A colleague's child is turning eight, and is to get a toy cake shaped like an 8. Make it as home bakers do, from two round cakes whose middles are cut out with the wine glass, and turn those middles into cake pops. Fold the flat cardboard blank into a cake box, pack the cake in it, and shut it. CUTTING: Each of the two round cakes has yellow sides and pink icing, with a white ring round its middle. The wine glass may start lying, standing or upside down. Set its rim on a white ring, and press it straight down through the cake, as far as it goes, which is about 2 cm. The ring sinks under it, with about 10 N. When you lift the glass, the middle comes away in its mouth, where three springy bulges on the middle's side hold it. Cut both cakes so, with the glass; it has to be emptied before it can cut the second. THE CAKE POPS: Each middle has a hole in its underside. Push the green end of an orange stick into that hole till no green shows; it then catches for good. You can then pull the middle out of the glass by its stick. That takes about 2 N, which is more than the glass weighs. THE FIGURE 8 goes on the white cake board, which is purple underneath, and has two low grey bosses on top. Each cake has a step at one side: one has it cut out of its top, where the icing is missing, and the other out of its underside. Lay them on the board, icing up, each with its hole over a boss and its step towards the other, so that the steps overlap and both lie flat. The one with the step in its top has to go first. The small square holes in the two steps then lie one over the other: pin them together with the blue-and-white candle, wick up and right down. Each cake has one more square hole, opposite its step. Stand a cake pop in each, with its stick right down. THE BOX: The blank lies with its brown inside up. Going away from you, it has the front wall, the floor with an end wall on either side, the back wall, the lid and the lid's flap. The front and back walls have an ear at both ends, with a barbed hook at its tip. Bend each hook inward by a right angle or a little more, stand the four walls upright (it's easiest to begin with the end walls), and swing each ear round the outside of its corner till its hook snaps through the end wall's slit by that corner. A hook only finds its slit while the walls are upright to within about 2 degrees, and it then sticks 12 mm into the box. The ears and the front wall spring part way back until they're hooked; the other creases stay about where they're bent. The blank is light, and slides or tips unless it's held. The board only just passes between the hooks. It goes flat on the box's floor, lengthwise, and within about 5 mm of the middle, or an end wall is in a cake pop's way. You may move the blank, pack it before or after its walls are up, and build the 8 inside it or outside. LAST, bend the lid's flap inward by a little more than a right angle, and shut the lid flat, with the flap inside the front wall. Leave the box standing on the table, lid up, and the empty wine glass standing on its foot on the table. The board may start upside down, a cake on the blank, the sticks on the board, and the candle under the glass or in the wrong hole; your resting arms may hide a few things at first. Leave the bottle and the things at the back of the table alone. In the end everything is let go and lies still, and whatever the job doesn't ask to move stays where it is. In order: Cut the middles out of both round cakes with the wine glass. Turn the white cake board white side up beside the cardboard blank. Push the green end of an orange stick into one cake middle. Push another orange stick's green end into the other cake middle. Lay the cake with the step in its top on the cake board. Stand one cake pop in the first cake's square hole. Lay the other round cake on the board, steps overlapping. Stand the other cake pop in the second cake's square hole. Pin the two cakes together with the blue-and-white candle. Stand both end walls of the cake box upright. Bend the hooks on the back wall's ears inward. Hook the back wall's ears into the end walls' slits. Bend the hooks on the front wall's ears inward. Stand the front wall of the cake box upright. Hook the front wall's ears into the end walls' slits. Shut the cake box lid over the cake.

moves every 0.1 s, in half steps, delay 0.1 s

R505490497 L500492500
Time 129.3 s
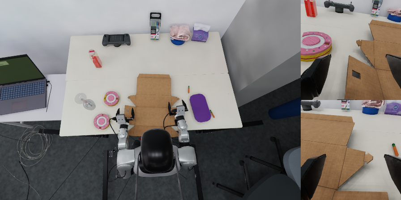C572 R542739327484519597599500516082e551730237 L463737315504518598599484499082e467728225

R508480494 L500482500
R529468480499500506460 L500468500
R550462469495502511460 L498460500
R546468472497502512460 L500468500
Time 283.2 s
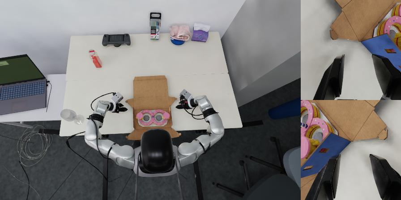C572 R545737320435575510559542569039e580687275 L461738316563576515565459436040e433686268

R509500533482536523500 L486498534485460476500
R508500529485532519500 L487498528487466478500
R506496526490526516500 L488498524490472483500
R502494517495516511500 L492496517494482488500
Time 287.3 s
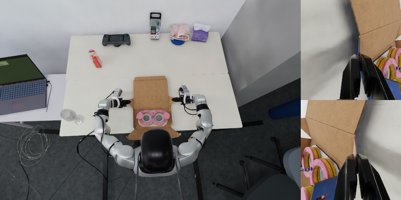C572 R538743331427565522568565534003e570695283 L468743327570565529571436473003e441694276

R493490519520498501498 L506496520518502500498
R491486529526498502498 L505492530526502502498
R489484537534498504498 L502490535534502504498
R491482539538498503498 L502488537538502503498
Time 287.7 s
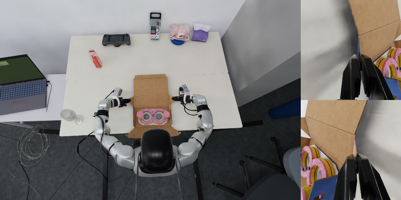C572 R538742333427563527568562540003e571696282 L468742330570562535571438467003e440695275

R490480535541498501498 L502488533540504503498
R491480531541498501498 L505486530540504505498
R492480525541498501497 L505488522542504506498
R493482519543498502497 L506488518542502506498
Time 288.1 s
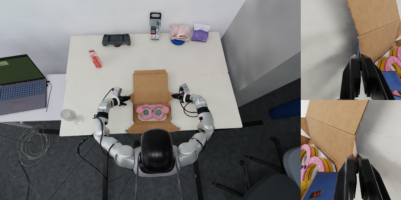C572 R537741338426555539567553552003e573698279 L468740335570554547571447454003e439697273

R493482511543498502497 L506488508542502504498
R493482504543498500497 L508488502540502505497
R493484496543498500497 L508490494540502505497
R494486488541498499497 L509492488540502505497
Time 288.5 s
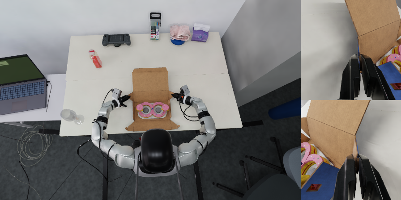C572 R537739339425544550566541563004e576701274 L468738336569544558572460444004e436700268

R495488485541498499497 L508494483540502505497
R495490485541498499497 L508496481540502505497
R496492483541498499497 L509498479538502505497
R496494481539498499497 L509500478538504505497
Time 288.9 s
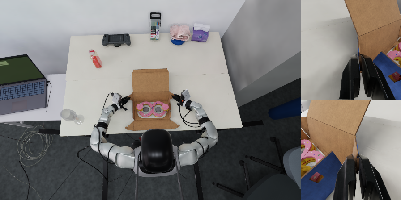C572 R537738336425531559566526571004e579704268 L468737334568531566573475436004e434703262

R496498481540500497497 L510502476536504504497
R497500479540498497497e491536469 L508504475536504504497
R497502479537498498497 L508508475536502506497
R499504479533498498497 L508508475532504505497
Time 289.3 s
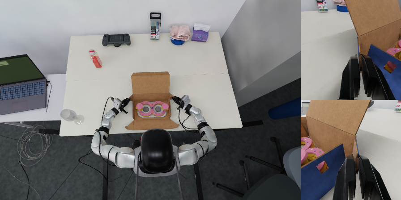C572 R537737333426516565566510574004e579709263 L468737331567516572574491433004e435707258

R498506483525498498497 L507510479523504505497
R498508483523498497497 L507512479521504505497
R498510481524498495497 L507512477523504505497
R498510483517498496497 L509512479516504504497
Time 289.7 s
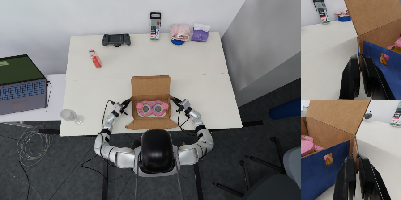C572 R537737332426505567567498574004e576714261 L468737329567505574574504433004e437712256

R497510485513496497497 L508512481511506505497
R499510485511496496497 L508512483509506504497
R499510487507498497497 L508512485505504503497
R498510491 L507512487
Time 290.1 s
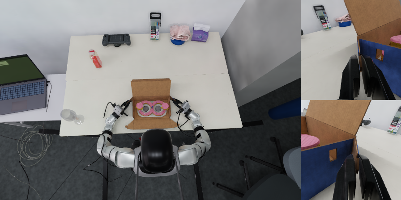C572 R537738330426499567567490574004e574717260 L468737328567500574574510434004e440715256

R498510491 L507510487e504510491
R498508491 L507510489
R497508493 L507510489
R497508493 L506510491
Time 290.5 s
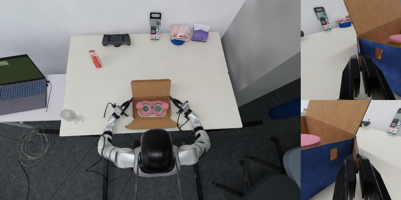C572 R537738330426498567567489573004e573717260 L468738327567499574574512434004e440716255

R497508493 L506508493
R497508493 L506508493
R497508495 L503508495
R497506495 L503508495
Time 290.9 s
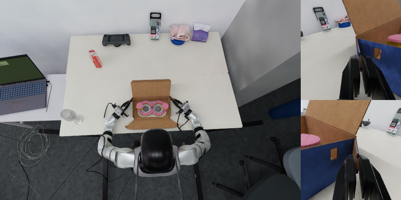C572 R537738330426498567567489573004e573717260 L469738327567499574574512433004e440716255

R497506495 L503508497
R499506496 L503508497
R499506498 L503506497
R499506498 L501506496
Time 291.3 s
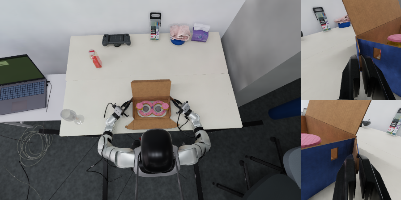C572 R537738330426498567567489573004e573717260 L469738327567499574574512433004e440716255

R499504498 L503504497
L500504498
L500504498
L500504498
L500504498
L500504498
L500504498
L500504498
L500504498
R500502500500498500514 L500504498500502500514
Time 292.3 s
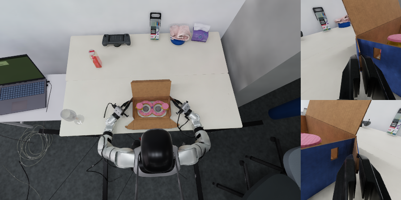C572 R537738330426498567567489574004e574717260 L469738327567499574574512433004e440716254

R500502500500498500513 L500504498500502500513
R511494498492504500509 L492494498493494496509
R522470501491508502500 L481470504491484496500
R532472487489504504500 L472472487489484495500
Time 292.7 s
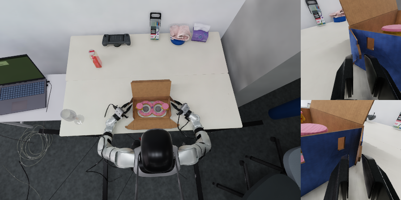C572 R538742327424506564564491576015e575716259 L469741324569506572571509431016e439715253

R535476482490504506500 L468474478494488492500
R531478491497504505500 L474476488500490492500
R530474495501504506500 L473472494503490495500
R530476495503506507500 L471472493503490495500
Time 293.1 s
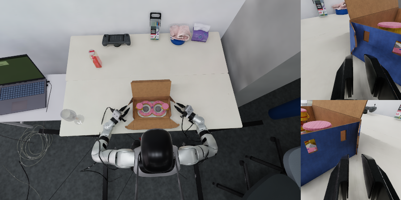C572 R543741322424512563564499577015e580711254 L466741318566512574574502433016e434710247

R535478492501506504500 L467476490503490497500
R527474498505506503500 L474472498505492495500
R516474510499516498500 L481474510496482501500
R510476517490526491500 L485476519486472509500
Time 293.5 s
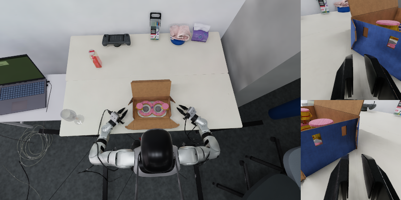C572 R547741318425515565566501575015e583708251 L462741315563515576577499436016e432706244

R505478522482532488484 L491478521476468513484
R498484518478532489484 L497484520473468512484
R498486518478532489494 L495486519471466512495
R500486518478534489500 L495488519471464512500
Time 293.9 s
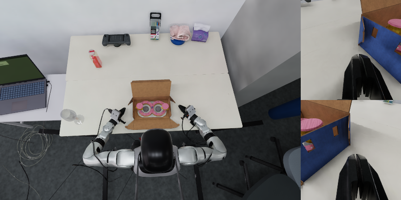C572 R548740320438530573577503564000e586701250 L461740316549533581586498448000e428699244

R500488516478534489500 L496486518473464512500
R500486516478534487500 L496486518472464514500
R500486516478534487500 L494486517470466514500
R500486516477534486500 L492488515470466514500
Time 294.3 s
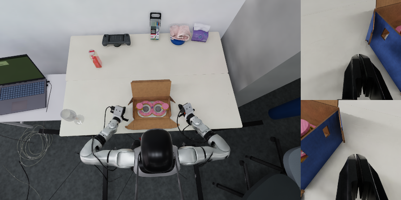C572 R548740321456546577588503548000e588695252 L461740318530552580594499466000e427693247

R503488515477534486500 L491490510481476510500
R505490514475534486500 L494492507491486504500
R504492509485524492500 L494488509502492500500
R501492504492512498500 L497482514507494497500
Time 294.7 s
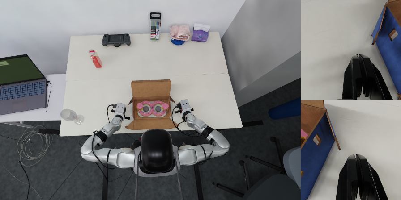C572 R548740323475561575595500531000e587694257 L460741318518564575597501476000e428693251

R505490505 L498478516509496498500
R502486509 L498478516509496498500
R501482513506504501500 L499484512507496497500
R501482513508504502500 L498488508
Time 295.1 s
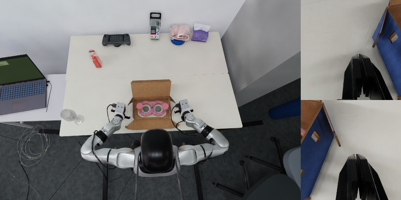C572 R548741322478564573596500529000e587695258 L460739319517563576598501478000e428693251

R501484513506502501500 L499494506
R500488510
R501494506
hold
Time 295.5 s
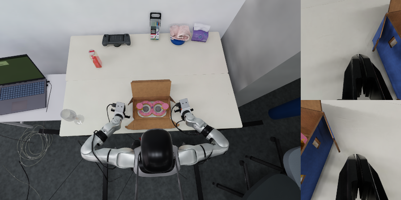C572 R548739324478562575596500528000e587694258 L460739319517562577598500479000e428693251

hold
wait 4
L513498505
L526498512
L526502512
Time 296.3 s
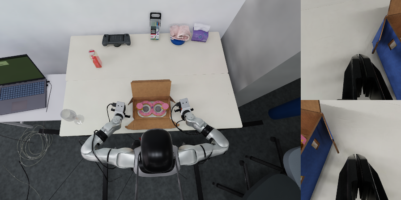C572 R548739324478562575596500528000e587694258 L461738321517560578598500479000e428693252

L518508504
L509508498
L512506493
R485500501 L515506489
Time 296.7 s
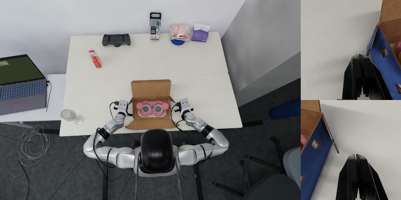C572 R548739324478562575596500528000e586695258 L464738322516561578598501479000e429696255

R469500503 L517504488
R468502505 L519504490
R477506501 L519504490
R487508495 L520504492
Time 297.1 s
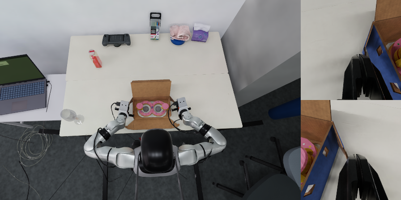C572 R544738325478561576596501528000e585697261 L466738321516561578598501480000e430697255

R488506491 L518504492
R486506489 L519502496
R484502488 L519502498
R484502488 L518504502
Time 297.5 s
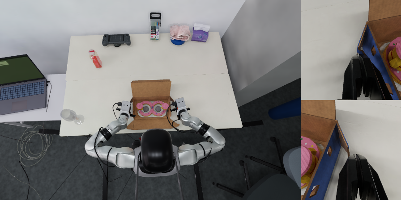C572 R542738325479562576596500527000e584698262 L468738321516561578598501480000e430699256

R482502488 L516508504
R482504490 L509508506
R479504491 L507508506
R481504495 L503506503
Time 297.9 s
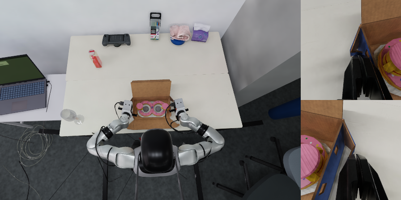C572 R540738324479562576596500527000e584699262 L470738322517561577598500479000e431700258

R482502498 L502504499
R484504500 L499502496
R485506503 L499500494
R489508504 L491498486
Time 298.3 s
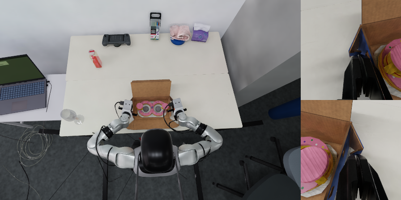C572 R537738324478562576596500528000e583701264 L470739323516561577598500479000e432700258

R493508504 L485498478
R496506501 L467496484
R498504500 L458494494
R499502496 L464494506500518500500
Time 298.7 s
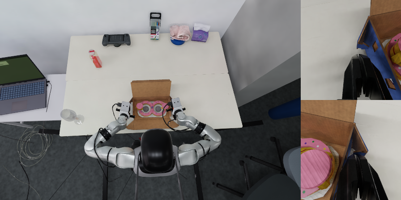C572 R536739325478562575596501528000e582702265 L466739320516562577598501479000e430697255

R501502496 L477498511498532501500
R511500488 L485500511497542505500
R521498480 L484504508496544507500
R536496488 L484506508494544507500
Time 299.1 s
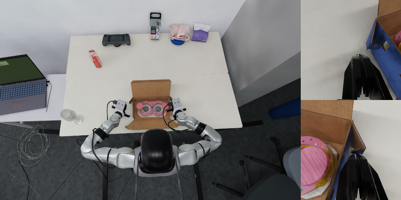C572 R538739324479563575596500527000e583701264 L462738322529563572592500462000e428692253

R543492502 L483508510494544507500
R534494512501484502500 L485506511494542507500
R523494518502470500500 L489508510494542507500
R514496518501460496500 L493504513494542507500
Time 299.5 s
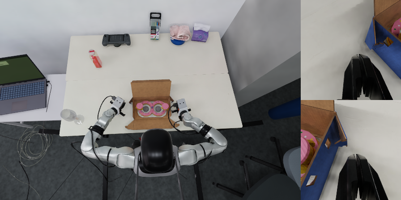C572 R544739323474563573595501532000e586696260 L461738324546565561579501439000e429691256

R515498516499458494500 L497504514494544507500
R513502513497456493500 L497506512494542509500
R516506512496456493500 L498506510494542509500
R513506513496458493500 L498506508494542509500
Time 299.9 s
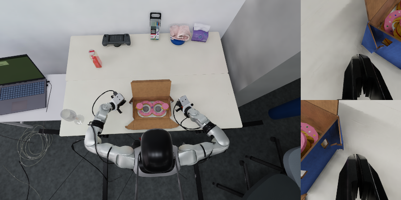C572 R545738326457564564583500556000e586692261 L462737327559567545560501420000e431693263

R511504515496458493500 L500504510494542507500
R505504514496458493500 L498504510494542507500
R503504513496458493500 L498504510494542509500
R499504512496458493500 L493506504496528507500
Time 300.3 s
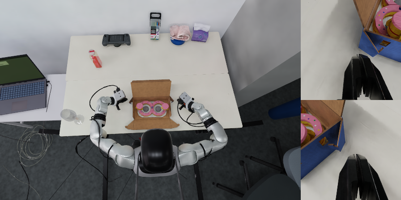C572 R545737329442566548563500577000e584692266 L465736330568569525534500406000e437695271

R500504510496456493500 L488506497497512505500
R500504510496458493500 L489504495
R500504508496462491500
R503504505497472493500
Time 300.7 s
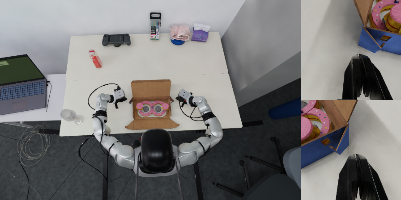C572 R543737331434568532544501590000e580694272 L463737330568571520529500404000e440695275

R503504505497472493500
R500502508497468495500
R498500508499472496500
R507504504499486496500
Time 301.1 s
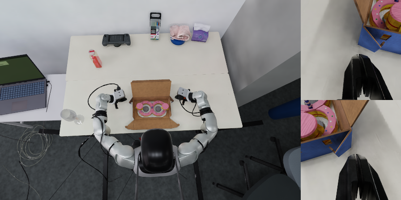C572 R542737333430569518527501596000e576695278 L463737330568571520529500404000e440695275

R509502498499496496500
hold
hold
hold
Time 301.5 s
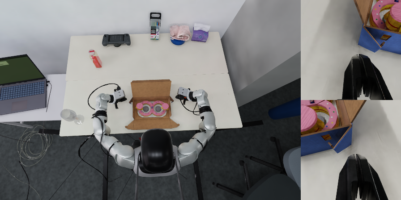C572 R543737333431571515523501597000e574695280 L463737330567571520529500404000e440695275

hold
hold
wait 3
R488500491 L514500493
R478500480 L526500484
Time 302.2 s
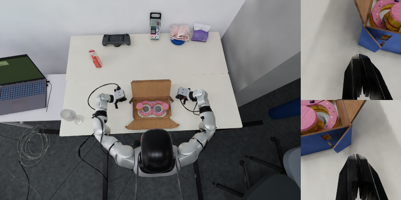C572 R543737333431571515523501597000e574694280 L463737330567571520529500404000e440695275

R472500477 L531500481
R472500481 L528500484
R478500487 L522502487
R484502488 L515504487
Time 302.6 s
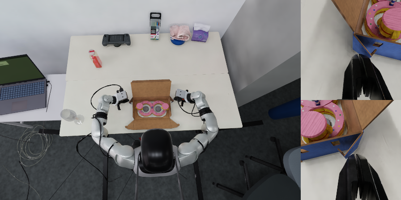C572 R539737329432572515522501597000e576694277 L467737327567571520528500404000e437694272

R486504489 L513506487
R484504488 L515504487
R482504488 L519504488
R480502489 L519504490
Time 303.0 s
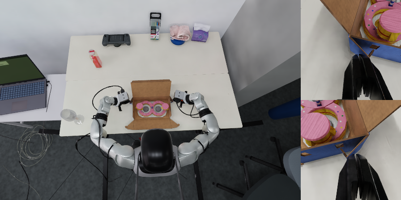C572 R538738328433572516524500597000e577694276 L469738326566572521529501404000e436694271

R480502489 L521506490
R479502491 L518506492
R479502493 L520504492
R479502493 L520504492
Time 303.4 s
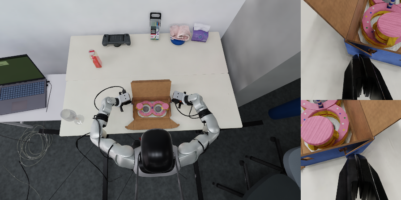C572 R536738327433572517524500597000e578694276 L471738326566572521529501404000e436694270

R479502493 L520504494
R477502495499496506500 L522504493
R479500493499496506500 L520502492
R479500493499496506500 L520500492499504496500
